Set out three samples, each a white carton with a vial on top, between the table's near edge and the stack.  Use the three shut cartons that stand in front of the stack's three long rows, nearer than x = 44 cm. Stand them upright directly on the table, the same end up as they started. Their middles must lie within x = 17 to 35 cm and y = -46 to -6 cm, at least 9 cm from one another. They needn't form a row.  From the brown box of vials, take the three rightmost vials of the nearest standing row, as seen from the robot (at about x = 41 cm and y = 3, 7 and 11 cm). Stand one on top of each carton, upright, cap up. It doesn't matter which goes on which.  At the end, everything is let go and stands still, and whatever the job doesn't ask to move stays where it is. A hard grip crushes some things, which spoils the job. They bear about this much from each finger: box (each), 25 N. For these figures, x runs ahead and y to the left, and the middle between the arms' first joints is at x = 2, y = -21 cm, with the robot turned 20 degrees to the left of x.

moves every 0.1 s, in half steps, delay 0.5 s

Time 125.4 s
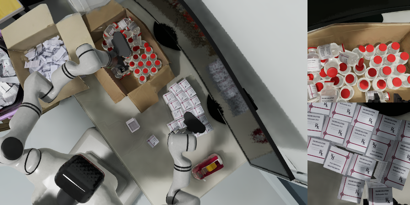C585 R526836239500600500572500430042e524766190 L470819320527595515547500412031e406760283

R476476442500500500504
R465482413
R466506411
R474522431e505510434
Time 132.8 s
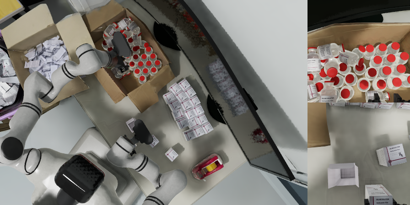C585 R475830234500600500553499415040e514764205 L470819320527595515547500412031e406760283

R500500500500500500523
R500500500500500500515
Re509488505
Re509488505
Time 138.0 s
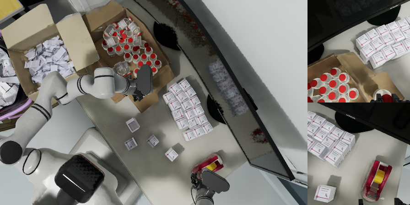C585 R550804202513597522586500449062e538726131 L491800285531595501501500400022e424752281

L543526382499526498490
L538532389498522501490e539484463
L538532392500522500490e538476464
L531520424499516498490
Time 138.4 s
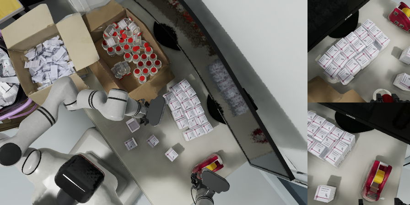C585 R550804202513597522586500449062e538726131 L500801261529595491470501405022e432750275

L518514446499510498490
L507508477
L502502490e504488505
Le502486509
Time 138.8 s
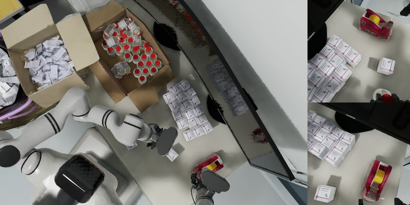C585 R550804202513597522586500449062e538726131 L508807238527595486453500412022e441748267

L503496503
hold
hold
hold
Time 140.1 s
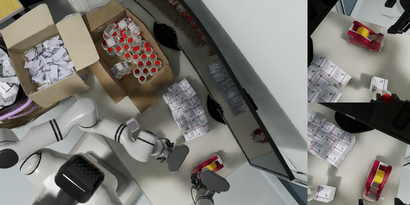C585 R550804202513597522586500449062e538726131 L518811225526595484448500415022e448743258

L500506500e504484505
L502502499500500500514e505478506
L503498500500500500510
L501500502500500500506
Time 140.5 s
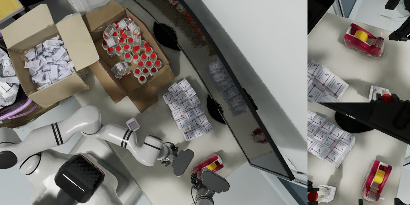C585 R550804202513597522586500449062e538726131 L522816222527595484447500415022e451740254

hold
hold
hold
hold
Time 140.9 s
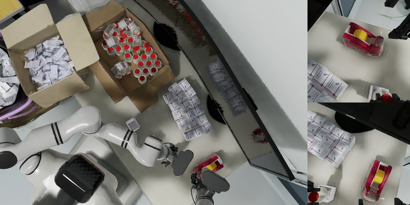C585 R550804202513597522586500449062e538726131 L522818222526595484447500415024e451739255

hold
hold
hold
L495480504
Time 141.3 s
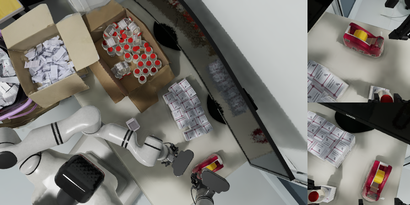C585 R550804202513597522586500449062e538726131 L522818222526595484447500415031e451738255

L491462508
L480448526500494500500
L470442542500488500500
L459464582500474500500e459482580
L450490610500460500500e443498588
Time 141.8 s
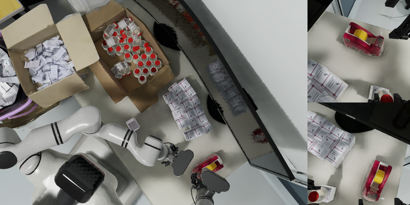C585 R550804202513597522586500449062e538726131 L522817222526595484447500415031e451738255

L447500628500456500500
L447500625502458499500
L443502626503456500500
L443502624501456502500
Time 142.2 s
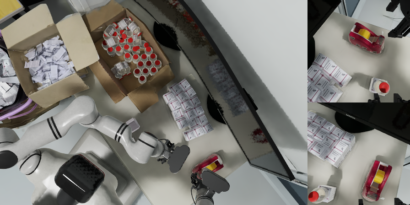C585 R550804202513597522586500449062e538726131 L516807228527595485453500412031e447735264

L443502624501456502500
L443500624500456500500
L445500622502456499500e433516531
L443500624503454500500e436516523
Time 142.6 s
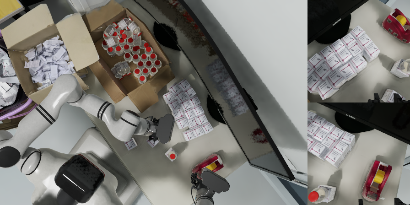C585 R550804202513597522586500449062e538726131 L506807251531595494483500401031e434736280

L440506616500456500500
L443510616500456500500
L451532604500470500500
L461550588500488500500
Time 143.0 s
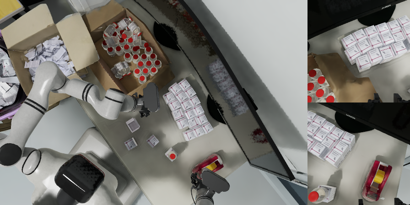C585 R550804202513597522586500449062e538726131 L494807276531595504515500401031e420737289

L471550560
L480540539
L494520515
L496508501
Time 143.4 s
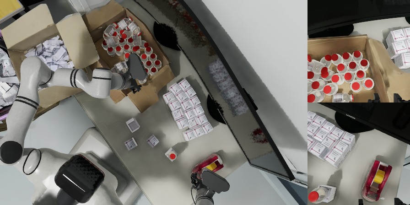C585 R550804202513597522586500449062e538726131 L483809300528595514544500410031e409740293

hold
hold
hold
hold
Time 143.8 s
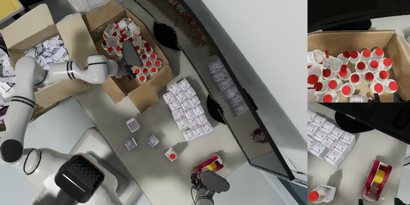C585 R550804202513597522586500449062e538726131 L478817312527595515547500412031e404743293

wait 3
L504516502
L508530506
L512552508
L518564509
L515556503
L513542500
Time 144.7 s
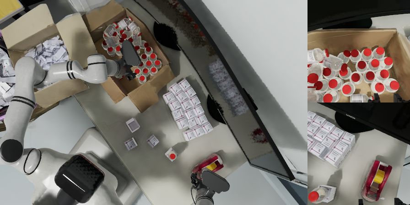C585 R550804202513597522586500449062e538726131 L478818312527595515547500412031e403743293

L510528502
L508520501
L506510501
L503504500
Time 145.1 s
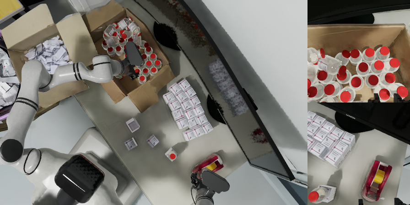C585 R550804202513597522586500449062e538726131 L481829314527595515547500412031e407748290

L503500503500500500491
L501500502500500500491
L503498500500502500482
L503498500500502500484
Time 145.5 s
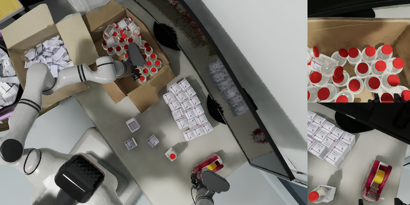C585 R550804202513597522586500449062e538726131 L482834315527595514548500412031e409750289

L501500502500500500486
L500500500500500500491
L500500500500500500491
L500500500500500500491
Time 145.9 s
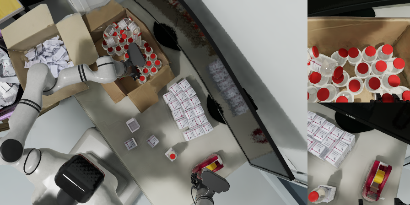C585 R550804202513597522586500449062e538726131 L482835315527595514548500412023e409750288

L500484500
L500466500
L503428503
L499402506
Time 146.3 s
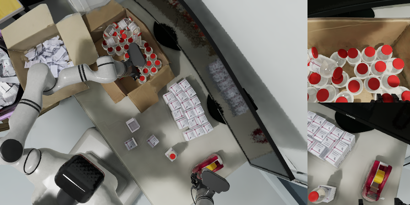C585 R550804202513597522586500449062e538726131 L482835315527595514547500412021e409750288

L500380503
L493374495
L492398468503518500490
L485430443503536500490
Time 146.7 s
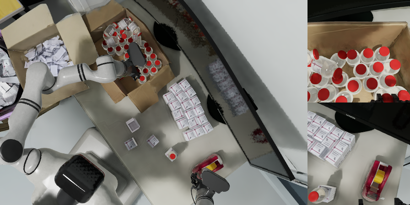C585 R550804202513597522586500449062e538726131 L482830314527595514547499412021e409747290

L476466416500548500490
L473488406500554500490
L469502396500556503490e479522499
L473500393500556500490e489524496
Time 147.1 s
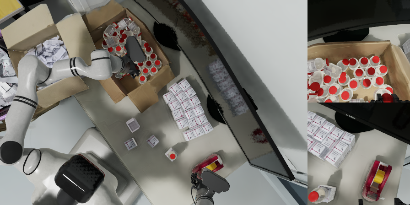C585 R550804202513597522586500449062e538726131 L483807311528595513545499410021e408737293

L473504388498558501490
L473502388498558501490
L473502388498556501490
L473504388498558501490
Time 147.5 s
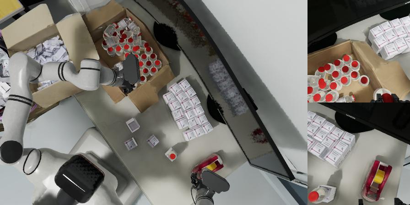C585 R550804202513597522586500449062e538726131 L479800293531595503508500400021e403735295

L473508385500548500490
L474512382500538500490
L481510410500528500490
L490508441500516500490
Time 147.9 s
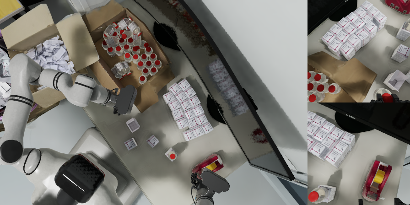C585 R550804202513597522586500449062e538726131 L474800269529595489465500406021e403738294

L495504475501506502490
L497502493
L498500501
hold
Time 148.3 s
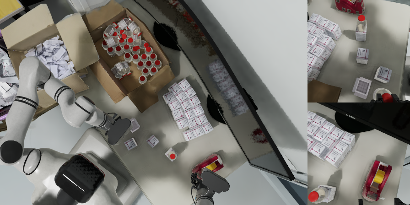C585 R550804202513597522586500449062e538726131 L469801248525595481439500421021e408740293

hold
L511512491
L522522480
L539540463
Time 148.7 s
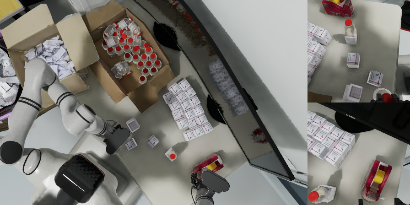C585 R550804202513597522586500449062e538726131 L467802241523595479434500425021e413741291

L551552451
L534550462
L516544479
L506532495
L503518497
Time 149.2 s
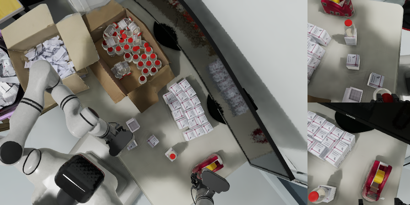C585 R550804202513597522586500449062e538726131 L470806238522595480434500425021e416743289

L502510499
L500506500
L500502500499500498514
L500502500499500498510
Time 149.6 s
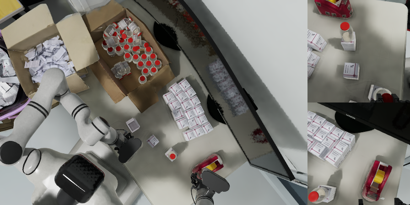C585 R550804202513597522586500449062e538726131 L476815233523595480433500425021e421748284

L498502501500500500507
hold
hold
hold
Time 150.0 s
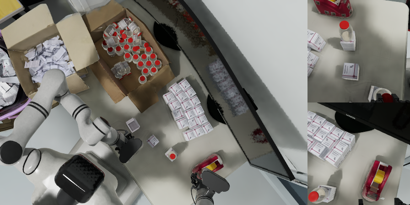C585 R550804202513597522586500449062e538726131 L477817232523595480434500425021e420750284

L495482504
L491466508
L492448525502498499500
L490442542502496499500
L502464578500490497500
L510492608497484497500
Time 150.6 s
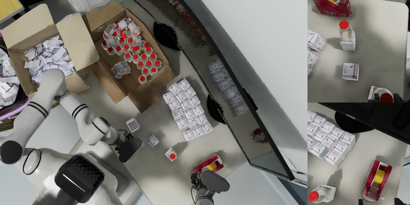C585 R550804202513597522586500449062e538726131 L476817232523595479434500425030e420750284

L513502624497478497500
L513502624496478495500
L514500622496478495500
L513500624496478495500
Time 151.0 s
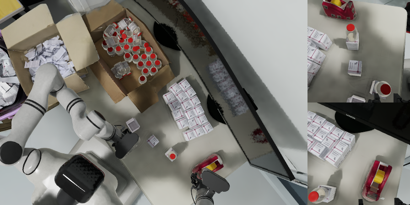C585 R550804202513597522586500449062e538726131 L475808237524595479435500424030e418745287

L516500621496478495500
L514502622496478495500e494498502
L514504615496480495500
L510512610496480495500
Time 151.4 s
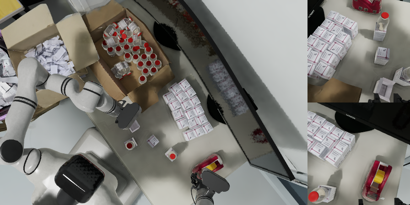C585 R550804202513597522586500449062e538726131 L478807263530594481445501417030e405743292

L504532590497488497500
L494552575
L490550544
L495536525
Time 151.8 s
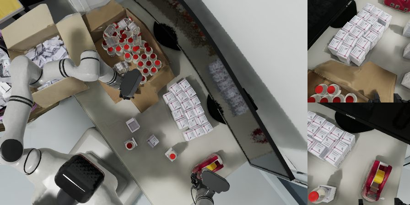C585 R550804202513597522586500449062e538726131 L481808290535592484458501409030e401742293

L502518509
L504504499
L505498496
L503498497
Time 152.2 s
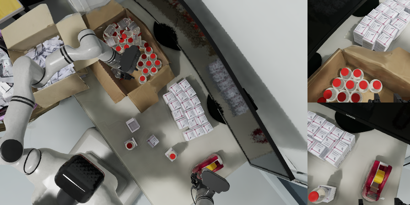C585 R550804202513597522586500449062e538726131 L480815309538592486464501407030e403743293

L503498497
L503500497
L503500497
hold
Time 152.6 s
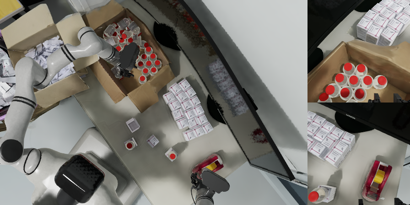C585 R550804202513597522586500449062e538726131 L479819311538592486464500407030e405744292

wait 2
L509510492500498500500
L516522487500496500500
L522540482500494500500
L525550480500492500500
L519546482
L512536490
L507532497
L512528496
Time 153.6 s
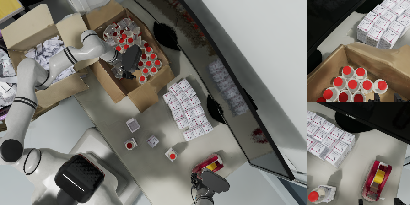C585 R550804202513597522586500449062e538726131 L481821310538591486466500406030e405745292

L509524495
L507520497
L502514499
L500508500
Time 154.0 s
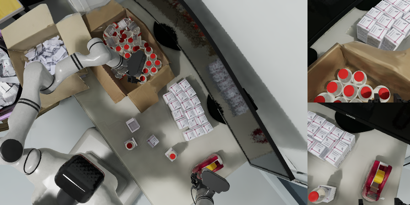C585 R550804202513597522586500449062e538726131 L486829307539591488469500405030e408749289

L498504501500498500491
L497502503500498500491
L496502501501500502482
L494504502501500502485
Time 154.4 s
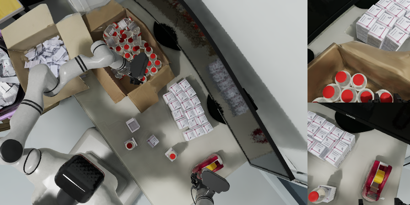C585 R550804202513597522586500449062e538726131 L488834306539591487469500405030e412751287

L495502504501500502486
L497502503498500501491
L497502503498500501491
L497502500501500502491
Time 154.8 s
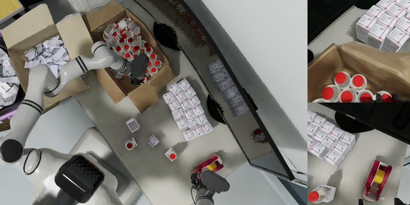C585 R550804202513597522586500449062e538726131 L489834306540591488470500405022e412751287

L497502497
hold
hold
hold
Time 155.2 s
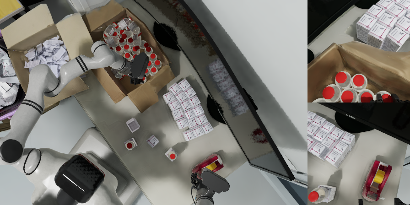C585 R550804202513597522586500449062e538726131 L489834306539591487469500405021e412751287

hold
hold
L491488502
L485476504
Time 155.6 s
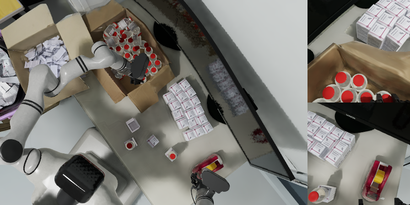C585 R550804202513597522586500449062e538726131 L489834306539591488469501405021e412751287

L494454508
L502438506
L507406505
L507380505
L508376504
L507384499
L511420463500506497490
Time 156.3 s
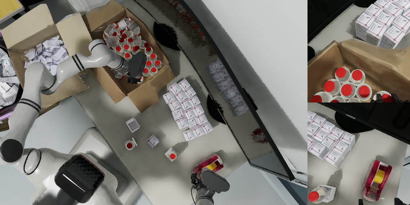C585 R550804202513597522586500449062e538726131 L485829306537592488469500405021e409748289

L516454428502512496490
L514482396500518497490
L513494386499518498490
L516498376499520498490
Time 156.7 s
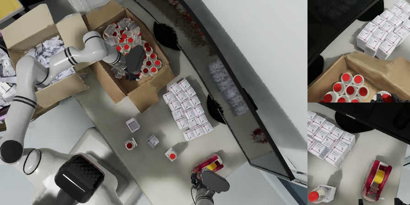C585 R550804202513597522586500449062e538726131 L485808306537592487470499405021e407740293

L517498375500520497490e529526484
L517498375500518497490e538528480
L520500373500516497490
L517504375500516497490
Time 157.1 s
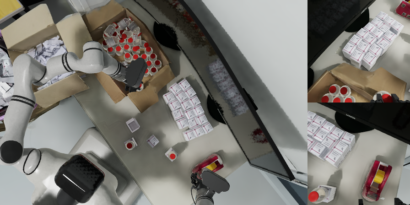C585 R550804202513597522586500449062e538726131 L487800290537592485462500407021e406738294

L517504378500516497490
L514500409499512498490
L512496436497508497490
L507496471
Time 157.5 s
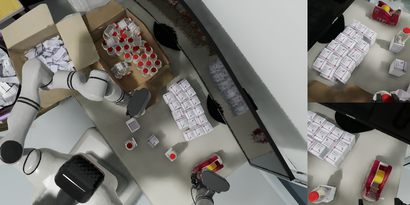C585 R550804202513597522586500449062e538726131 L489801265535592481453500412021e412743291

L503496485
L505494493
L505494493
L505494493
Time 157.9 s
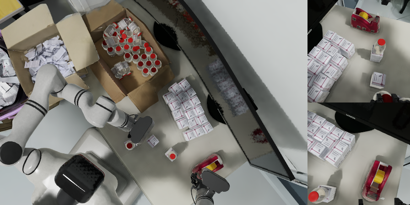C585 R550804202513597522586500449062e538726131 L491803245533592478446499416021e420745286

L505494493
L503496495
L502496496
hold
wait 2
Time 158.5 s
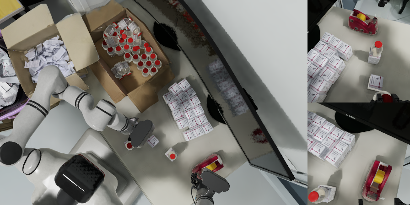C585 R550804202513597522586500449062e538726131 L491803243533592478445500416021e421746286

hold
L512510493
L523522484
L537544475
L546556468
L531554475
L511546486
